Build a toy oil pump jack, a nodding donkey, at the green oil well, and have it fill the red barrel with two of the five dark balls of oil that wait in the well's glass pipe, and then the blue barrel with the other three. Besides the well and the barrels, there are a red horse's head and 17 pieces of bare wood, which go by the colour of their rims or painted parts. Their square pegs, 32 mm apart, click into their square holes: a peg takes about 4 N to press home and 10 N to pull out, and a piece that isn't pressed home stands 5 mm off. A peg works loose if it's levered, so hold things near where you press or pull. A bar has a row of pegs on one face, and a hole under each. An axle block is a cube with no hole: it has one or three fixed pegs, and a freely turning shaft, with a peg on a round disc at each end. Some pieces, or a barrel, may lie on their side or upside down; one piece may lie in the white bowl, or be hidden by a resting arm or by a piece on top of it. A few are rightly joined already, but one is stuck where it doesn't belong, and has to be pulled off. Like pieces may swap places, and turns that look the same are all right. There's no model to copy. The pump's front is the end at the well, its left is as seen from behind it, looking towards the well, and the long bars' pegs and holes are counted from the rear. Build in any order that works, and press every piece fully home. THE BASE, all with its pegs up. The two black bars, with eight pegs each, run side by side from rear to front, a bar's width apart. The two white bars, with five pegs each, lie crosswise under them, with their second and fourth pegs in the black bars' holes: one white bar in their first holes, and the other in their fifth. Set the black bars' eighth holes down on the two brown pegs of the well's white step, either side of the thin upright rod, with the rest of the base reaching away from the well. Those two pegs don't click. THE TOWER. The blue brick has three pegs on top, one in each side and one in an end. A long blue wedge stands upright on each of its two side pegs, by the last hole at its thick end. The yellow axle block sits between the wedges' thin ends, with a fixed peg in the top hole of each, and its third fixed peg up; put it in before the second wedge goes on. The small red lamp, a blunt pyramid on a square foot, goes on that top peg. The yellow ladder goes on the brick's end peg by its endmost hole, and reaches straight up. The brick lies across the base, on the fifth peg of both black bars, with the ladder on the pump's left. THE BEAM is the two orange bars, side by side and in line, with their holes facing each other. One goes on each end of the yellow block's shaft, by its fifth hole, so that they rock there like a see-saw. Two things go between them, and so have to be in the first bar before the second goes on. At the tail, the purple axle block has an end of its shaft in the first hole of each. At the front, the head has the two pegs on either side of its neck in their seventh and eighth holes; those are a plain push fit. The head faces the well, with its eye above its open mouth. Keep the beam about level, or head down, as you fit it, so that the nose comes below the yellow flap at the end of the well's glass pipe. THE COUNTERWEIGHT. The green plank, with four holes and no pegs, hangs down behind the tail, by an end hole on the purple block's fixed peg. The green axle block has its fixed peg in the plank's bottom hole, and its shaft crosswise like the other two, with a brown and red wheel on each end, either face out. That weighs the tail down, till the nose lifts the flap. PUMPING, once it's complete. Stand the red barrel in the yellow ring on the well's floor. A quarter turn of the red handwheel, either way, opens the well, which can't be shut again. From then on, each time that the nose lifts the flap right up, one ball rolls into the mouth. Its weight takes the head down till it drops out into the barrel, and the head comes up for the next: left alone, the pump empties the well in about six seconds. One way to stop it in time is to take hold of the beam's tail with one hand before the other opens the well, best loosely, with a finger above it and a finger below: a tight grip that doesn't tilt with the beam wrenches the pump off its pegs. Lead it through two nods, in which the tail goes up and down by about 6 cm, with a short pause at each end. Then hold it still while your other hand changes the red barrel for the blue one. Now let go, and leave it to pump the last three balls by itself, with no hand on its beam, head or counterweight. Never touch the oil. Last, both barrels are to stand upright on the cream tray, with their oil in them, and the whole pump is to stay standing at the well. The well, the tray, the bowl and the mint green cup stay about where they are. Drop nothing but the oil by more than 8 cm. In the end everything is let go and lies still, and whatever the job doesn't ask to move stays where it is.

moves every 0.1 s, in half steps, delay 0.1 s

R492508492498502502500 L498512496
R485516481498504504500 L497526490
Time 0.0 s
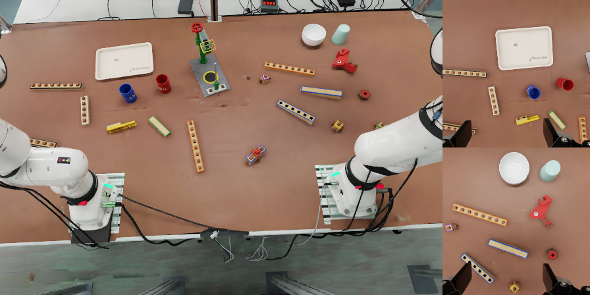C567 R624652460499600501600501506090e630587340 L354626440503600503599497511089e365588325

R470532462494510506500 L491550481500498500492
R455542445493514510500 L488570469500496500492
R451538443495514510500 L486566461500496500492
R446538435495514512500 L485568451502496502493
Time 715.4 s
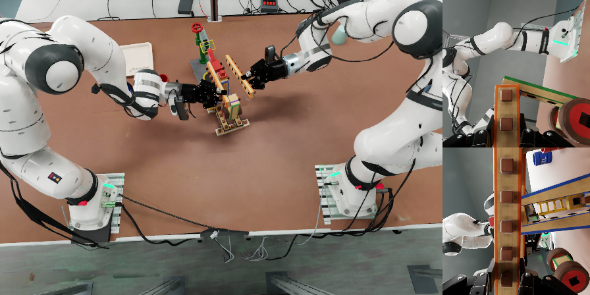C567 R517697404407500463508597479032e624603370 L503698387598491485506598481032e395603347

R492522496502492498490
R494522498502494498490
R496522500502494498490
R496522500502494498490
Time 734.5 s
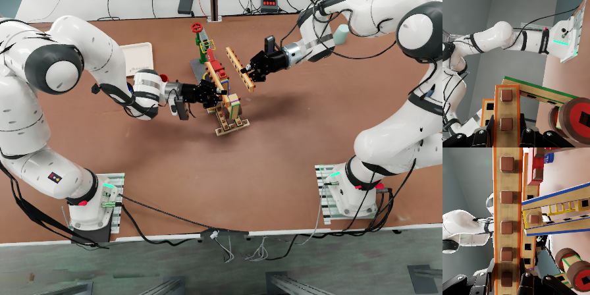C567 R517690406409505460512598484032e623599365 L503698387598491485506598481032e395603347

R500492504496502506490
R500496502496502506490
hold
hold
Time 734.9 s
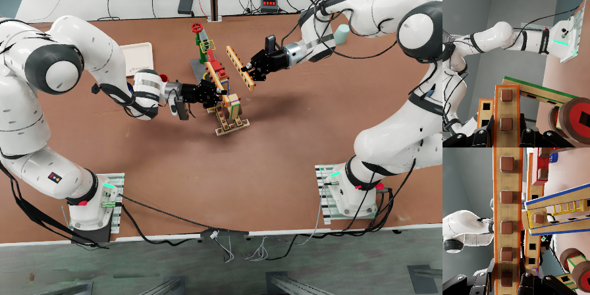C567 R517688406408502460510598482032e624599365 L503698387598491485506598481032e395603347

R498504500
R498504502
R498504502
R498502504
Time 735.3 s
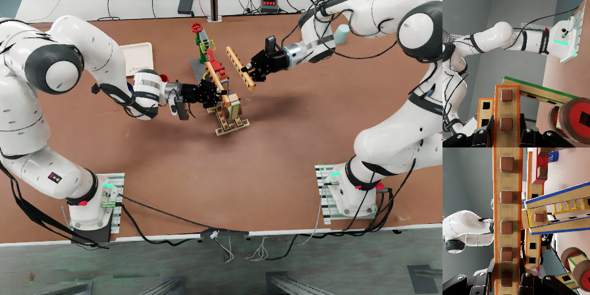C567 R517688406408501461510598481032e624599365 L503698387598491485506598481032e395603347

R498502504
R498500504
R498498504
R498498504
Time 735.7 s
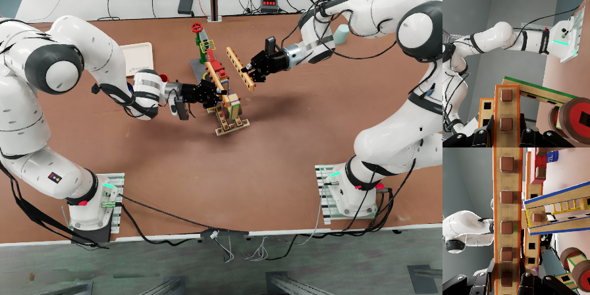C567 R517689406408501461509598481032e624599366 L503698387598491485506598481032e395603347

hold
hold
hold
hold
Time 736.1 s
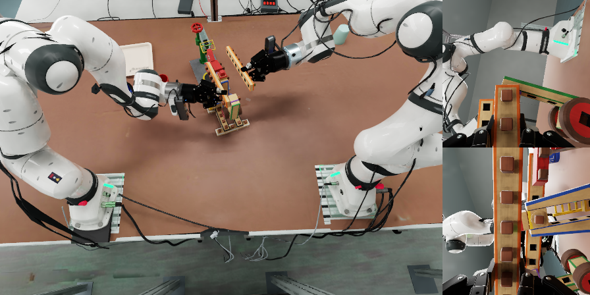C567 R517689406408501461509598482032e624600366 L503698387598491485506598481032e395603347

hold
R502506498
R502512496
R502524494500496500490
R502534492498494500490
R502544492498490498490
R503546490498488498490
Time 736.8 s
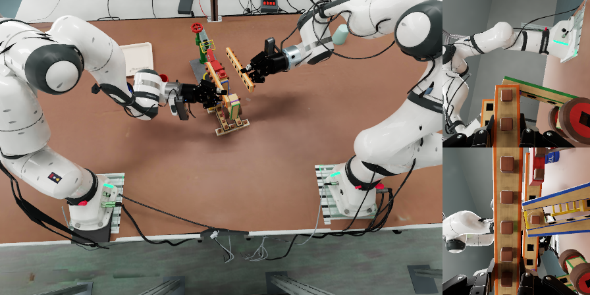C567 R517691406408500461508598481032e624601368 L503698387598491485506598481032e395603347

R502540492500490498490
R502536492500490498490
R505532490502490496490
R505530486502488496490
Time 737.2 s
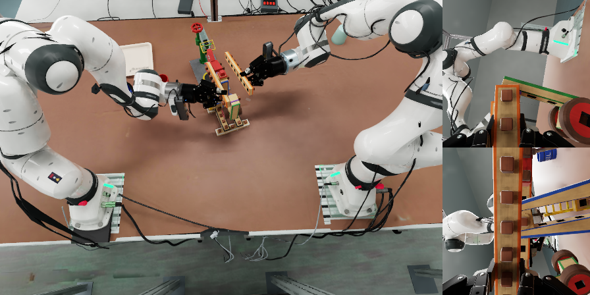C567 R516695406409498459507598479032e624605373 L503698387598491485506598481032e395603347

R505528486502490494490
R503526486502490494490
R499524484502490494490
R497522484504490494490
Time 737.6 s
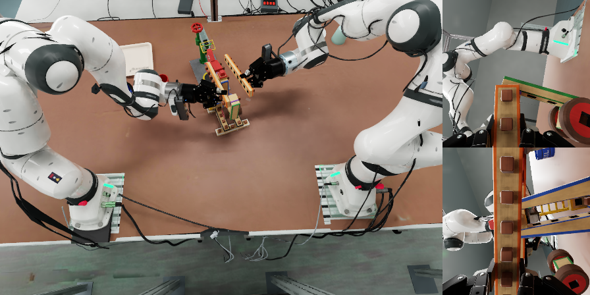C567 R516698405410497457507597478032e624607375 L503698387598491485506598481032e395603347

R497518486504492494490
R499518488504492494490
R503516488504492494490
R505516490504494494490
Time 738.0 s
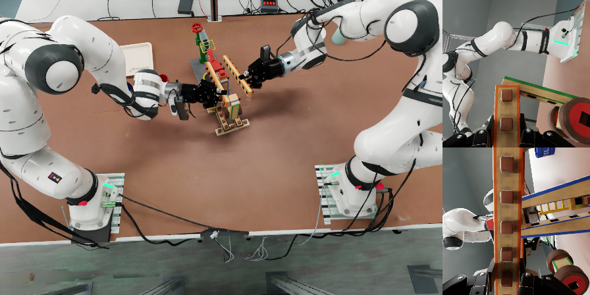C567 R515698405410497457507597478032e624607376 L503698387598491485506598481032e395603347

R505516490504494494490
R505516490504494494490
R502514492502494494490
R502510494502496496490
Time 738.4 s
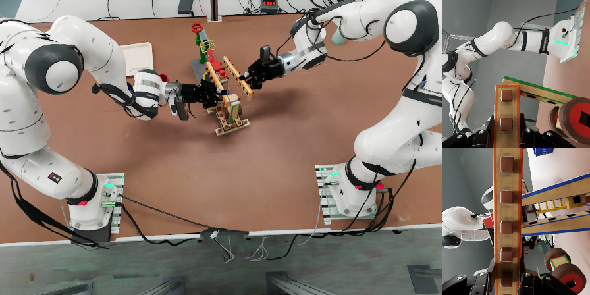C567 R516699404411498455508598480032e623607376 L503698387598491485506598481032e395603347

R500506498
hold
hold
hold
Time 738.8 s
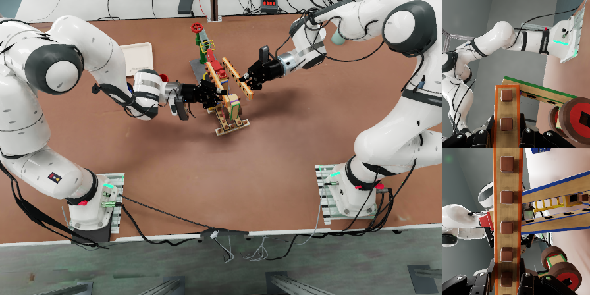C567 R516700403411500454510598481032e622608376 L503698387598491485506598481032e395603347

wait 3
R498500500
R496500498
R496500498
R494500498
R494500498
R494498498
R492498498
R492498498
R492498498
R492498500
R492498500
R492498500
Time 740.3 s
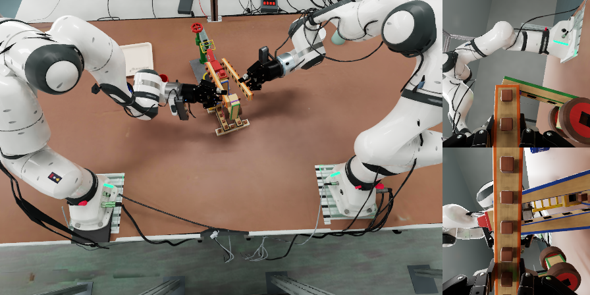C567 R515701403412500453510598481032e622608376 L503698387598491485506598481032e395603347

R492496502
R492496502
R494496504
R494498504
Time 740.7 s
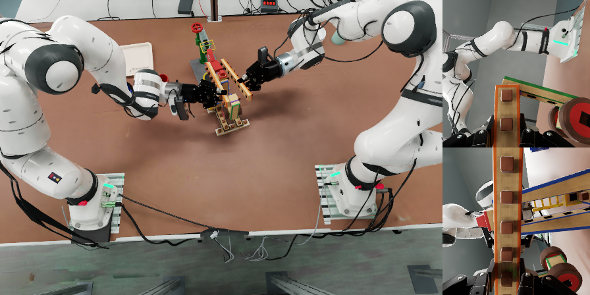C567 R514700402412500453510598481032e622608376 L503698387598491485506598481032e395603347

R494498504
R494498504
R492498504
R492498504
R492496504
R492496502
R490496501
R490496501
R490496501
R490496499
R490496499
R490498499
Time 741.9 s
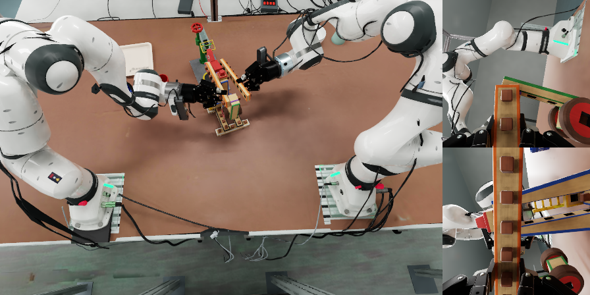C567 R513700402412500453510598481032e622608376 L503698387598491485506598481032e395603347

R492498500
R496498500
hold
hold
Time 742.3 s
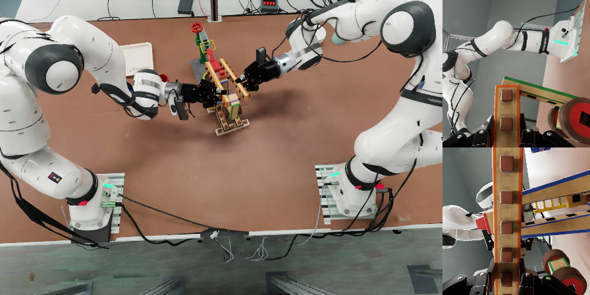C567 R512700402411500454510598480032e621608376 L503698387598491485506598481032e395603347

hold
hold
R498500500502502500490
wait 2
R502500498
R502500498
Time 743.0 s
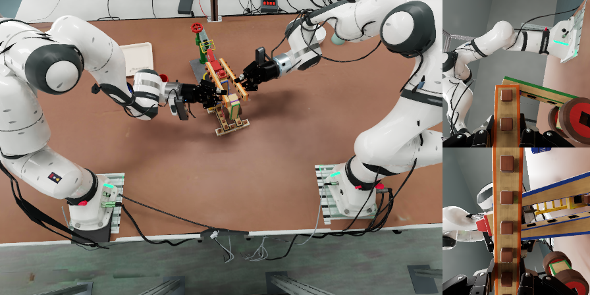C567 R511700402411500454510598480032e621608376 L503698387598491485506598481032e395603347

hold
R502500498504502500490
hold
R500498498
R500498496502504498490
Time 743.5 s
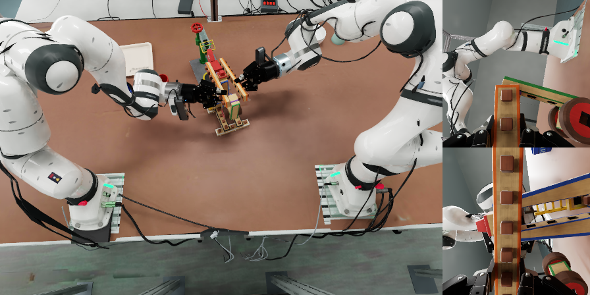C567 R511700402411500455509598481032e621608376 L503698387598491485506598481032e395603347

R498498496
R498498496
R500496496
R500496498
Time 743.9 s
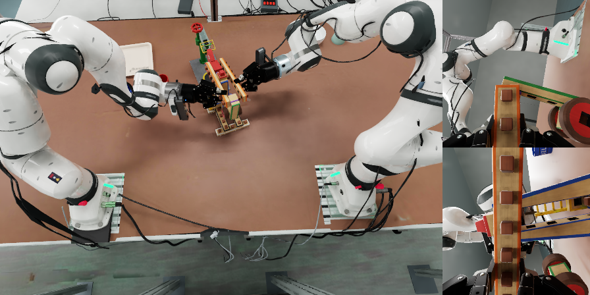C567 R511700402410499456509598481032e621607376 L503698387598491485506598481032e395603347

R500496496502502496490
R498496496
R498496496500504498490
R500496496
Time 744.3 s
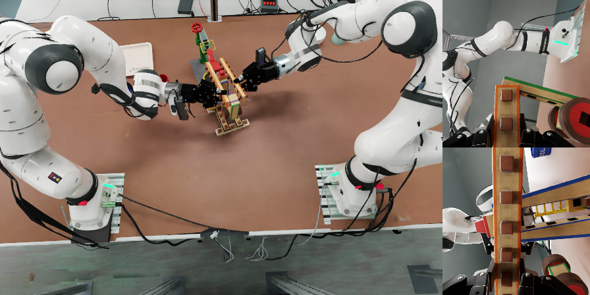C567 R510700402410501457510598482032e621607375 L503698387598491485506598481032e395603347

R500496496
hold
R500498498
R500498498500502500490
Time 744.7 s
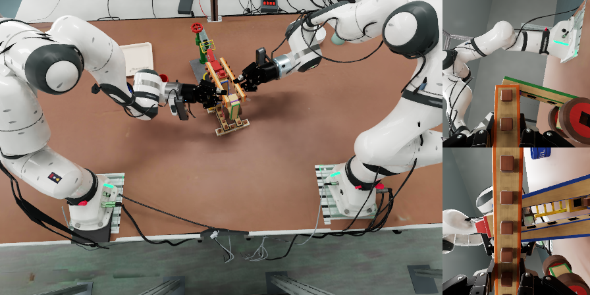C567 R510700401409501458510598482032e621606374 L503698387598491485506598481032e395603347

R498498498
R498498496
R498500496
R498500496502502500490
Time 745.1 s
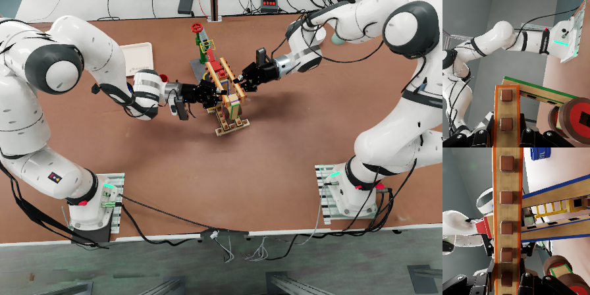C567 R510700401409501459510598481032e621606373 L503698387598491485506598481032e395603347

R496500496
R496500496
R496500496
R494500496
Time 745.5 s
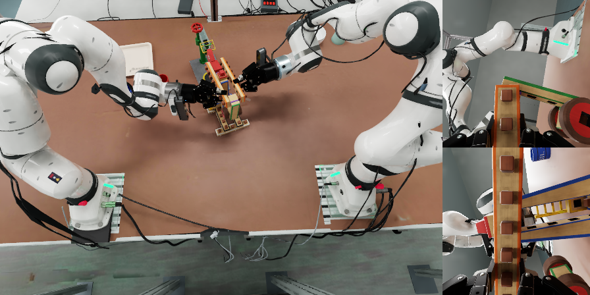C567 R510700401409501460510598482032e621605373 L503698387598491485506598481032e395603347

R494500496500502500490
R494500496
R494500496
R496500496
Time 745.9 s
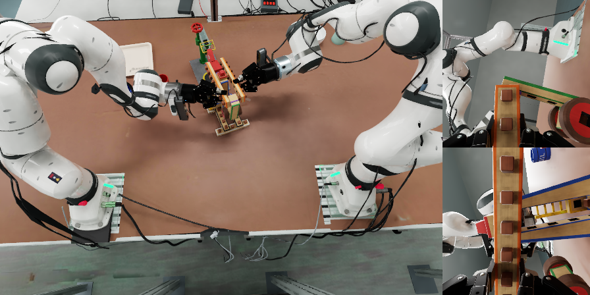C567 R510700401408501461509598481032e621605373 L503698387598491485506598481032e395603347

R496500496
R496500496
R496500496
R496500496
R496500496
R496500496
R496500496
R496500496
R496500496
R496498496
R496498496
R496498496
R496498496
R498498494
R498498494
R500498492498496500490
R500498492
R501498490
R503498488
R503500488498494500490
R503500488498494500490
R503500488498494500490
R503500488496494500490
R503500488496494500490
R503500488496494500490
R503500488498494500490
R503498488498494500490
R503498488498494500490
R503498488498494500490
R503498488498494500490
R503498488500494500490
R503498490
R503498490
R501498490
R501498490
R501498490
R499498490
R499498490
R498498492
R496498492500496500490
R496498492
R496498492
R496498492
R496498492
R496498492
R496498492
R496498492
R496498492
R496498492
R496498492
R496498492
R496498492
R496498492
R496498492
R496498492
R496498492
R498498494
R502498494
R506498496
R512498499
R516498501
R520498503
R524498503500498500490
